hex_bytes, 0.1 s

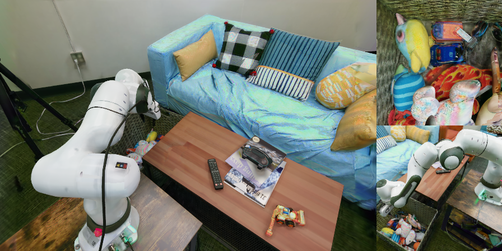R -267 1002 951, 0 100 0, 86 0 -50, 85. Camera 1382, 0 73 68, 100 0 0

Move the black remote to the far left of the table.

800800800800800800000
